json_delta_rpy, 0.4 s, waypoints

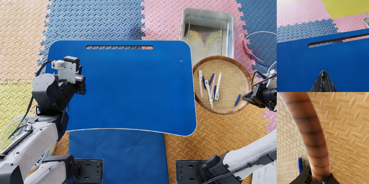R 276 -430 -41, 18 37 -91, -43 -80 -41, 11. L 344 211 98, 89 -19 -42, -22 -97 -3, 0. Camera 56 -4 722, 31 1 -95, 1 -100 -1

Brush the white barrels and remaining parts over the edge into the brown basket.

{"right": {"position": {"x": -10.2, "y": -29.1, "z": 61.1}, "rotation": {"roll": -0.9, "pitch": 0.4, "yaw": 1.0}, "grip": 0.00}, "left": {"position": {"x": 0.9, "y": -0.8, "z": 0.6}, "rotation": {"roll": 0.2, "pitch": -0.4, "yaw": -0.1}}}
